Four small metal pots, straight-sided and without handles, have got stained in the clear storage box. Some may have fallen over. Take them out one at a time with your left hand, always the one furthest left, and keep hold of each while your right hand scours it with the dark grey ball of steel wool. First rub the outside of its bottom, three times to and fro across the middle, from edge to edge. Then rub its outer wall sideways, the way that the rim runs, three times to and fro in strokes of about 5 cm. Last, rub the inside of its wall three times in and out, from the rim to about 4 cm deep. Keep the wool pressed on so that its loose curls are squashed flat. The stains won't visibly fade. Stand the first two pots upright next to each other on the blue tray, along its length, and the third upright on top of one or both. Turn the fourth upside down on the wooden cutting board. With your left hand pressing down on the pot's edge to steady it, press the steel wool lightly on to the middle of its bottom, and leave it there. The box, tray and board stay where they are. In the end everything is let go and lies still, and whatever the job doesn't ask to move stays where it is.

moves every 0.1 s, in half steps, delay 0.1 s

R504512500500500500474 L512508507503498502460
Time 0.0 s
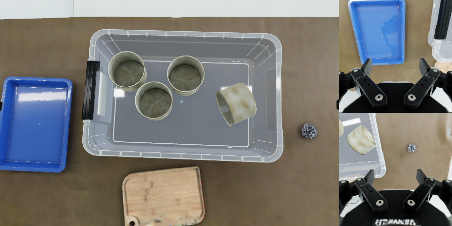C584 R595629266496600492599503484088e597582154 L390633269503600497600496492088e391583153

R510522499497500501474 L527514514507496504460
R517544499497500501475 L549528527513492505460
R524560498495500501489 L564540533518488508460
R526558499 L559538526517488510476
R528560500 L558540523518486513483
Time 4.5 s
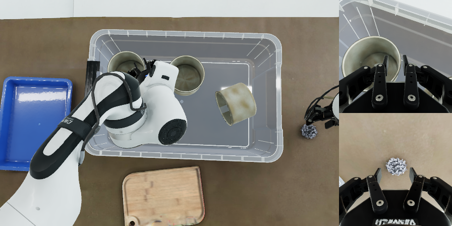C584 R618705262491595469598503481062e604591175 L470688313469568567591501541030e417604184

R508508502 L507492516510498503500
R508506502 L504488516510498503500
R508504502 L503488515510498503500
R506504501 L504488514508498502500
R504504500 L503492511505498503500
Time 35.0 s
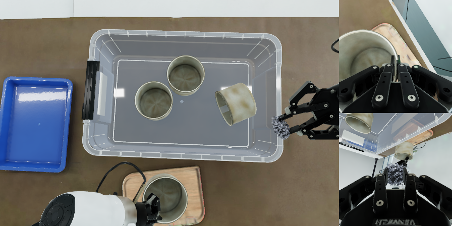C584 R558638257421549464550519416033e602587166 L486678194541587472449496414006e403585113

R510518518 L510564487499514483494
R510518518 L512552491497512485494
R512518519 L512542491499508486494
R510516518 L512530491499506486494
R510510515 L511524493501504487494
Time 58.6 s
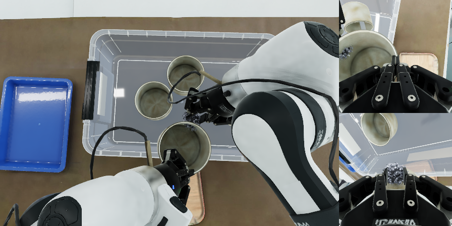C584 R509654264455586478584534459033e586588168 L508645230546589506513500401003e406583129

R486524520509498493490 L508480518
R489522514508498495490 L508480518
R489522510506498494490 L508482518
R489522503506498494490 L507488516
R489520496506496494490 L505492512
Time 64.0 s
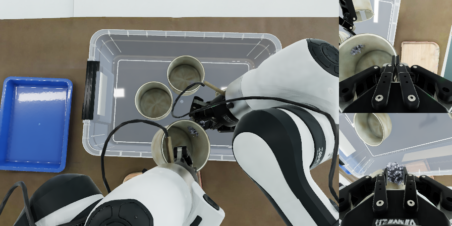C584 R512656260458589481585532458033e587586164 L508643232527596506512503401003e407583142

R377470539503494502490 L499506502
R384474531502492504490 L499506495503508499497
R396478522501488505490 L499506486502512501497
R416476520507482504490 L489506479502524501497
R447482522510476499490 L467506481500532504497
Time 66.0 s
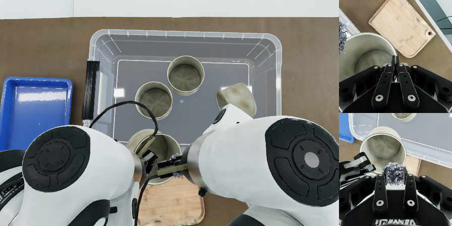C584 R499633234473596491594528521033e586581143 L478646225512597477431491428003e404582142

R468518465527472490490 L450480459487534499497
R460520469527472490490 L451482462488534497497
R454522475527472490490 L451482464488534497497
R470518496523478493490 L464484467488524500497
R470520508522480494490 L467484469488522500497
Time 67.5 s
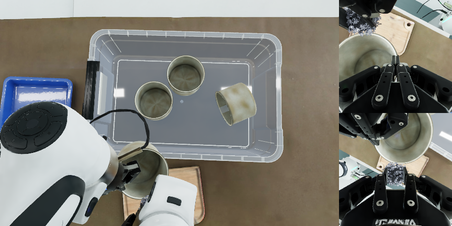C584 R484639214482598499588516545033e585580134 L466646222507593464409491460003e402582144

R476518541512494500490 L479486481494510503497
R477514542510494499490 L482486480495506504497
R480512546510496499490 L482486480494504506497
R480512546509496501490 L482486480494504506497
R480510546509496501490 L483486481494504506497
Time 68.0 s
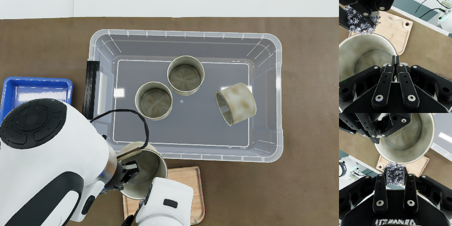C584 R483640213483598500587516546033e585580135 L465646221506593462408490462003e402582144

R480510546509496501490 L486486485495504504497
R480510537506496501490 L492490490
R485506526 L494494494
R488500516
R495496509
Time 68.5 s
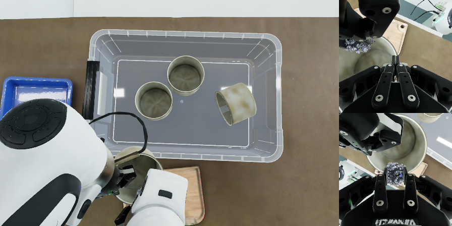C584 R481642218482598503587514548033e584580137 L463644219503592460408488464003e402582144

R499494502
R504494498
R506498494
R508500495
R509500496
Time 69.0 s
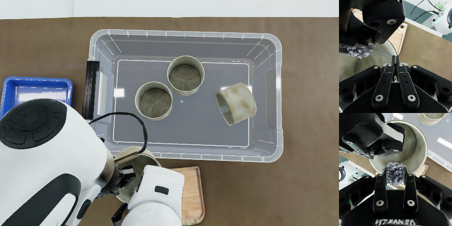C584 R480642219481598503586515548033e583581139 L463644219503592460407488464003e402582144

R509500496
R509500496
R509500496
R509500496
R508500498
R506500497
R506498497
R505498496
R504500498
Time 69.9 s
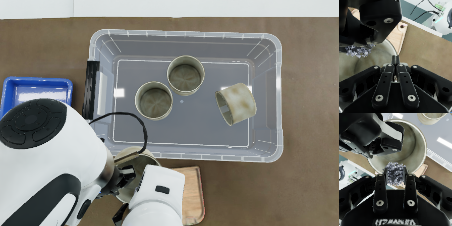C584 R480641219482598503586514548033e583581139 L463644219503592460407488464003e402582144

R502502497
hold
hold
hold
hold
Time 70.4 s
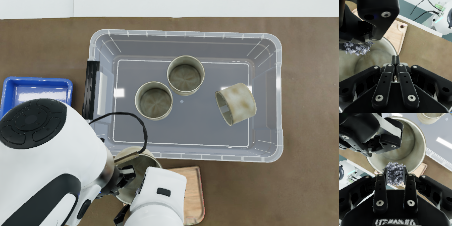C584 R481642219482598503586514548033e584581138 L463644219503592460407488464003e402582144

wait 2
R488518512
R480536523502500504490
R476548525
R475556522
R480544514
R483530509
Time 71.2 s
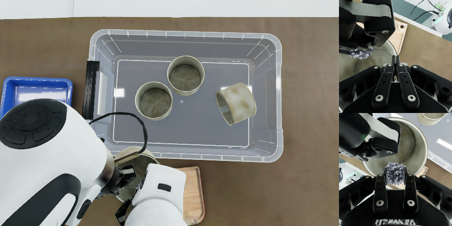C584 R480648221481598505587515548033e584581138 L463644219503592460407488464003e402582144

R491520492
R496518479
R491530483
R490536489
R492532490
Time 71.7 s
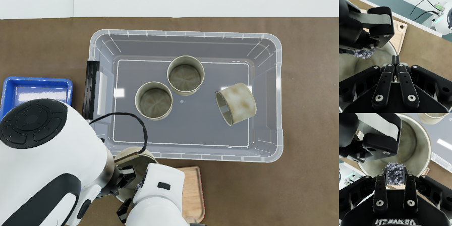C584 R480651220481598505586514548033e584581139 L463644219503592460407488464003e402582144

R491534492
R490534494
R490536494 L501498503
R490536494 L501498503
R487538495 L501498503
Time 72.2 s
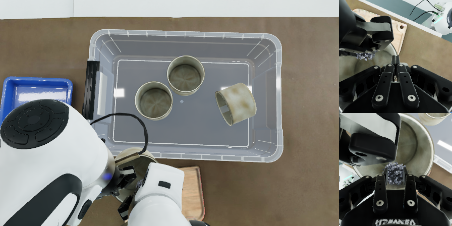C584 R479654221480598506586515548033e584581139 L463645219503592460407488465003e402582144

R487538495 L501498503
R486540496495498497490 L500498504
R485540498495498497490 L500498504
R486536496495498497490 L500498504
R488534497495498497490 L500498504
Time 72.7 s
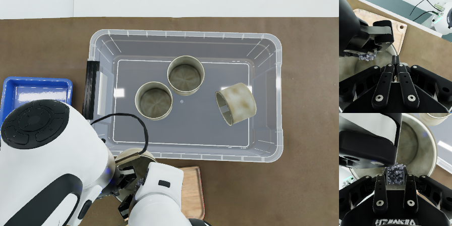C584 R479656221479598507586515548033e583581139 L463645219503592460407488465003e402582144

R488534497495498497490 L500498504
R488534497495498497490 L501498503
R488534497495498497490 L501498503
R488534497495498497490
R488534497495498497490
R489534496493498496490
R489534496493498496490
R497506489493498496490
R505478484493498496490
R507466481493498496490
R510456478495500497490
R509452480495500497490
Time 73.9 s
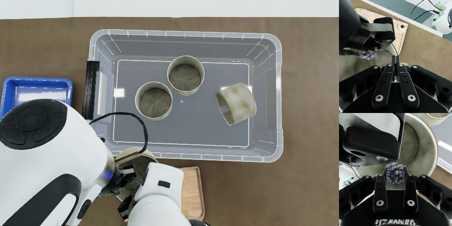C584 R479653221480598507586515548033e584581138 L463644220504592461407488464003e402582144

R509452480 L499504497
R500480488494500499490 L499504497
R493510496494500499490 L499504497
R488536497492500498490 L500504496
R486554496492500498490 L500504496
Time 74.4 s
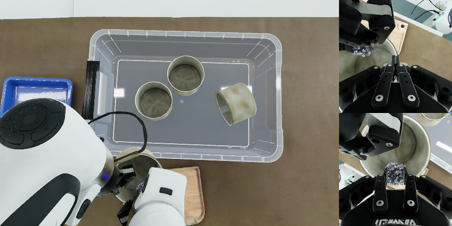C584 R480649220480598507586514549033e584580137 L463644220504592461407488464003e402582144

R482570499492500498490 L500504496
R480578502494500499490 L500502496
R486548496494498499490
R493514489494498499490
R501484482493498496490
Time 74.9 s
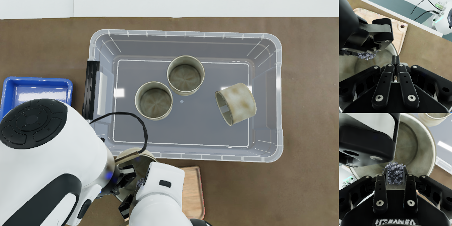C584 R479655221479598507586515548033e584581138 L463644219503592461408488464003e402582144

R505468480495498497490
R506452478495498497490
R509440480
R503468488
R495500497494500499490
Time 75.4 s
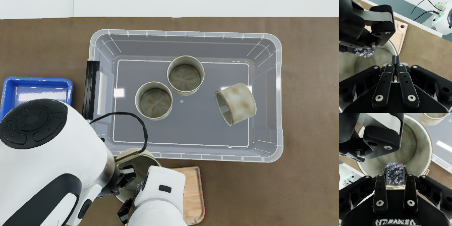C584 R480649220480598507586514549033e584580137 L463644219503592460408488464003e402582144

R488532500493500500490
R487552499493500500490
R482566503493500500490
R479574504493500500490
R483550497492500498490
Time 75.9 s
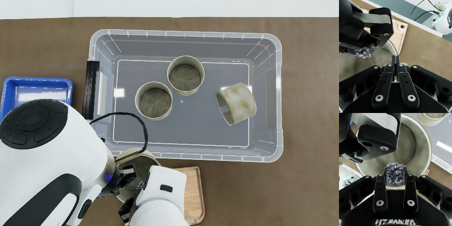C584 R480653221480598508586514548033e584580137 L463644219503592460408488464003e402582144

R487520490492498498490
R495496485493498496490
R497482485495498497490
R501472482495498497490
R503462479495498497490
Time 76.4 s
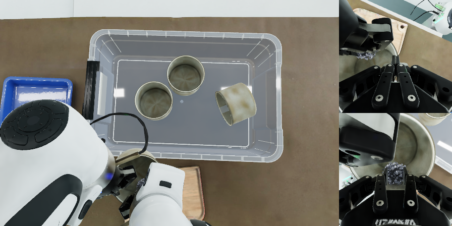C584 R479655221480598507586515548033e584580138 L463644219503592461408488464003e402582144

R504468481494500499490
R503476483494500499490
R501488487494500499490
R500494488494500499490
R500496488494500499490
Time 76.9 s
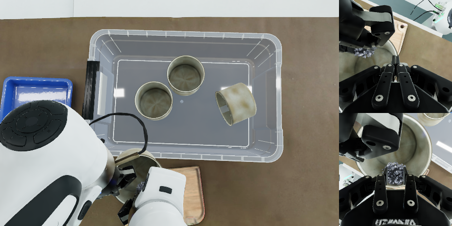C584 R480651220480598507586514549033e584580137 L463644219503592461408488464003e402582144

R500496488494500499490
R499496490494500499490
R501498491494500499490
R499502495
R498504496 L500500504
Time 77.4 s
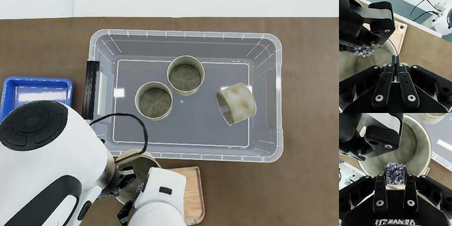C584 R480650219480598505586515548033e584580137 L463644219503592460408488464003e402582144

R498506496 L500502504
R498506496 L500502504
R498508496 L500502504
R502486492 L500502504
R506462490 L500502504
R515448490492508505490 L493500508503496499497
R523440493489516510490 L488500512503494499497
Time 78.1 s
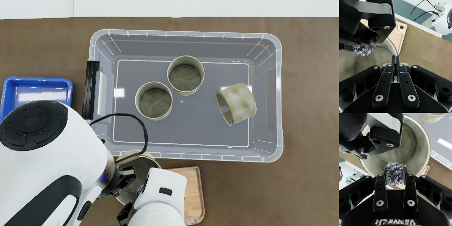C584 R481646218480598503587516547033e585580136 L463644219503592460408488464003e402582144

R544450508485526517490 L469496521504488498497
R559460526483534520490 L456494527505482496497
R566476537482538522490 L441494533508476495497
R569492541482538519490 L434496533507472492497
R559502535486532515490 L440500527507474492497
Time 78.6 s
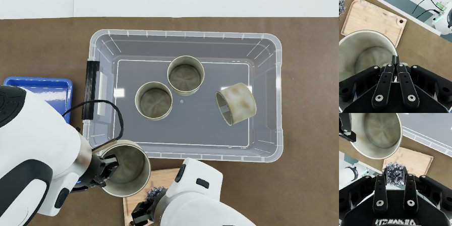C584 R491638220469595494591532528033e588580132 L452642226509592463413489453003e400582143

R553506532487530513490 L441506525506474490497
R548508528486528512490 L441510525506472490497
R551506528486528512490 L437512528506470490497
R540506523489524510490 L457514518505478491497
R541506524488524509490 L457516518503478490497
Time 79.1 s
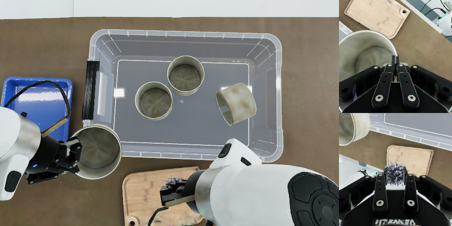C584 R500638225460591488590541511033e590580131 L437641234519593468422494437003e398582141

R543506525488526509490 L456516523503476490497
R548506528485528510490 L446518528504472489497
R539508525489524507490 L462516522503476490497
R540508526487524506490 L459518522502476489497
R542508527484524507490 L457520526502474489497
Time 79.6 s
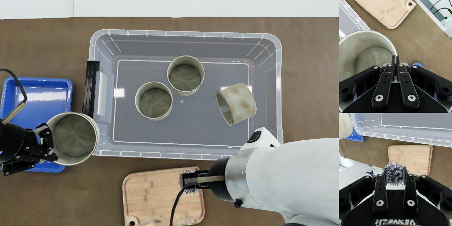C584 R507638228454587485588547498033e592579131 L426642240527592472431498427003e397581141

R547508530481528509490 L448524532500472488497
R538510527484522507490 L464522525499476490497
R540512531484524507490 L464526530497476489497
R539514532483524506490 L463532536498474487497
R543514537480526507490 L454536547496470486497
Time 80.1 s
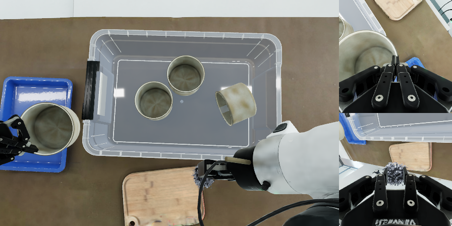C584 R515637231446582481584551481033e593579132 L412643245535591479444502417003e394581142

R534516534483522506490 L468534539495476488497
R534518536481522505490 L467540541494474487497
R535520539478522506490 L466544545492474486497
R541522545474524505490 L459548550493470484497
R532522544479520504490 L473540542492476486497
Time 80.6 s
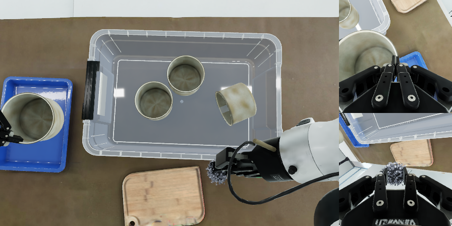C584 R523637234440577478579552466033e594579134 L400648251544588483458504409003e391582146

R533520547478520506490 L470546543492474486497
R534518548476522505490 L471552545492474486497
R539516551472522504490 L463558550490472485497
R532516549477518503490 L476548541492478486497
R532516552477518503490 L477558540493482489497
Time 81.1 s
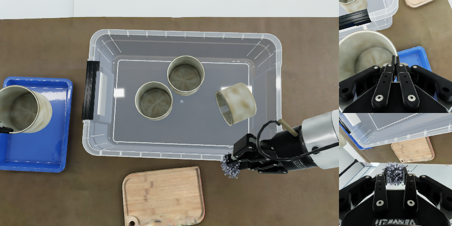C584 R530638237434571474573550453033e595579137 L390655256551585487470504405003e387583151

R535518555475520504490 L477564542494484490497
R541518557470522503490 L474572545494486490497
R532518552476518502490 L485560537494488490497
R536518554476516502490 L488568537495494492497
R536518554473516503490 L488576537499498495497
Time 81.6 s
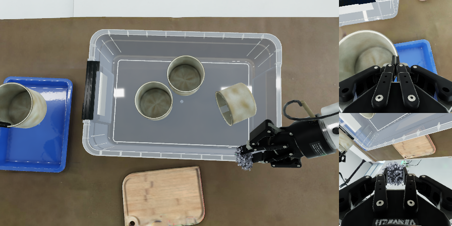C584 R538638241429564471565545439033e596580144 L381666261555583489480501402003e382585158

R544518556468518502490 L485586537
R535520551474516501490 L491570532
R541524557471518502490 L491578527
R544524556469518501490 L493582524
R545524557467518501490 L494582522
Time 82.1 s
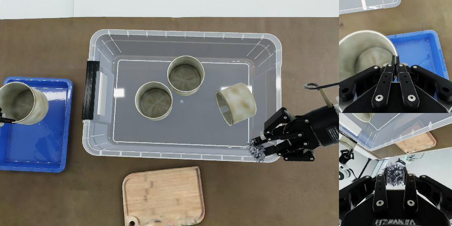C584 R545638245424557468559538429033e597581150 L376677264556582490480501402003e379588164

R547524558467516501490 L496580519
R544526556469514501490 L499572513
R537526555473514498490 L503564511
R527526549479512497490 L507550509
R523526544480510498490 L509544508
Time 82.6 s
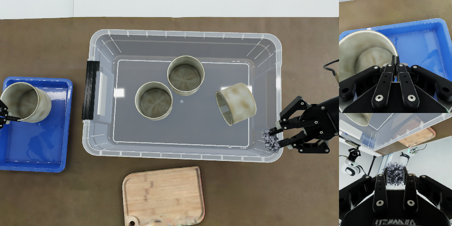C584 R553638250420548465552528420033e599583158 L373688267556582490480501402003e376590169

R519524539481508496490 L510538506
R520524537481508496490 L510538506
R517526538484508495490 L511536504
R512526535489508496490 L511536504
R508526533490506497490 L510538503
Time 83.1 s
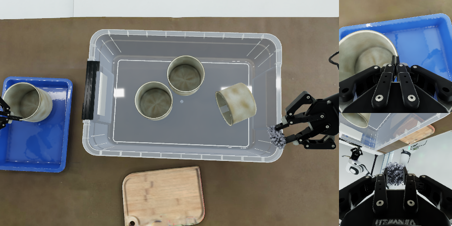C584 R556638252419545463550522416033e600585162 L372692267556582490480502402003e375591171

R506526529491506495490 L510536503
R504524528491504495490 L512534503
R504526528493504496490 L512530503
R504526528493504496490 L515524502
R504524525495504497490 L515522502
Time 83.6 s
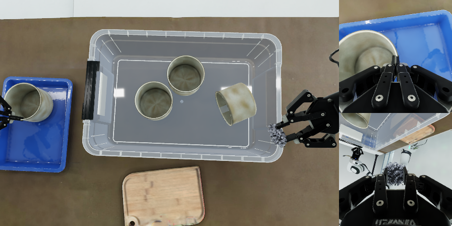C584 R556639253418545463550521416033e600585164 L371694268557582490481501402003e374592172

R502520520498504496490 L515520502
R502510513 L515520502
R500502507 L515520502
L515514502
R499496497 L512510503
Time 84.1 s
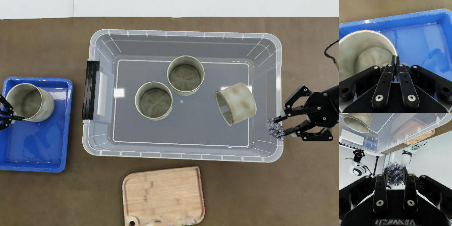C584 R557642256418545463549518415033e601587167 L372695268557582490480502402003e374592172

R499498495 L509508501
R499500495 L504506500
R498500492 L504506500
R498498492 L504506500
R498498492 L503506499
R498500492 L503506499
R498500492 L504506500
R498502492 L504506500
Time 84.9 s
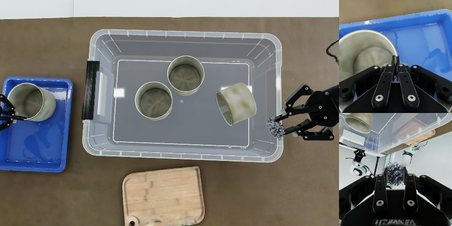C584 R557641256418545464548519415033e601587167 L373696268557582489479502402003e374593172

R499504495 L503506499
R498504496 L503506499
R499504497 L503506499
L503506499
L503506499
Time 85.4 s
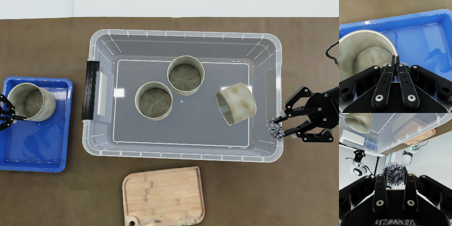C584 R556641255418545464548519414033e600586166 L373696268557582489479502402003e374593172

L503506499
L503506499
L503502499498498499525
L500498500498498499525
L500498500498498499525
L497494501498498499512
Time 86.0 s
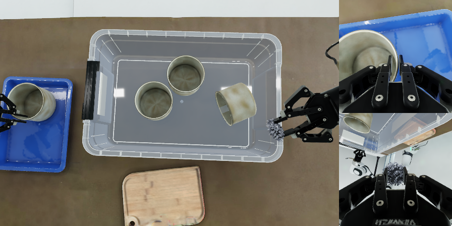C584 R556641255418545464548519414033e600586166 L373696268557582489479501402022e374593173

L494480503
L491470504
L484446504
L477424507
L488392505499494497500
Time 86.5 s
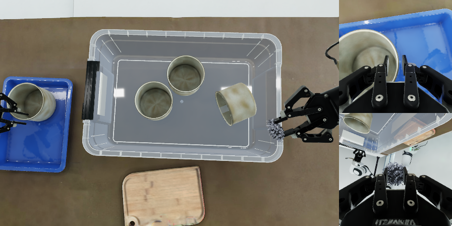C584 R557642255418545464548519414033e600586166 L373695269557582489479502402028e374592172

L500368500499490497500
L530374492499486495500
L555388489499486495500
L575406484499486495500
L565432480496490495500
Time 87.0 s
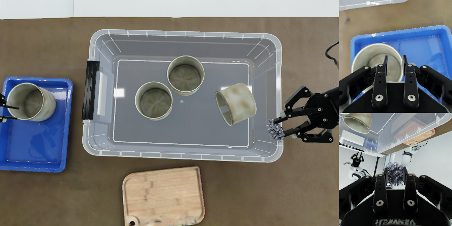C584 R557642255418545464548519414033e600586166 L377680271559581493484504401028e376590168

L572446477496488495500
L576450478498488496500
L585450478498486496500
L568456480499488497500
L571456479499486497500
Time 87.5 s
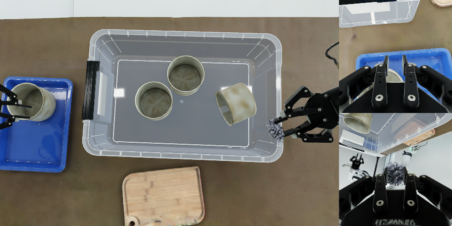C584 R557642255419545464548519414033e600586166 L393673270562578495488503401028e382587163

L574458481499486497500
L583458482499484497500
L568462482501486498500
L572464480501486498500
L575464479499486497500
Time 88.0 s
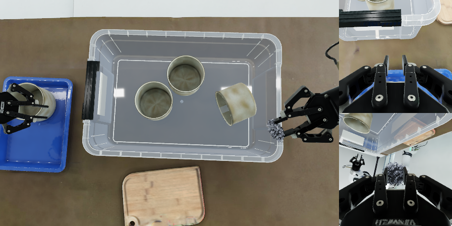C584 R557642255419545464548519414033e600586166 L406670270564577498493503400028e386585158

L586462481499484497500
L568466482499488497500
L571468482501488498500
L573468483500486496500
L584468484500484496500
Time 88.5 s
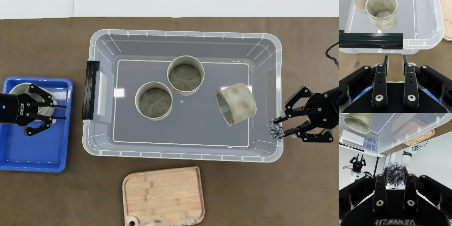C584 R557641255419546464548519414033e600586166 L421667269566575502499503400028e390583154

L568470482499488497500
L571472482499488497500
L575472484500488496500
L585474485500486496500
L569476485500488496500
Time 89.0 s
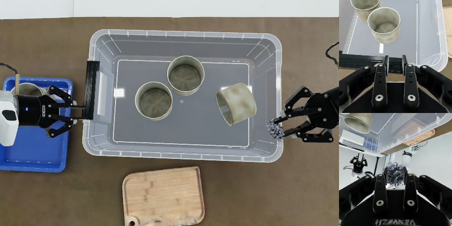C584 R557641255419546464548519414033e600586166 L438666269568573506505503400028e393583151

L572478484499488497500
L574480485500488496500
L583482486500486496500
L569482485500488496500
L569486485500488496500
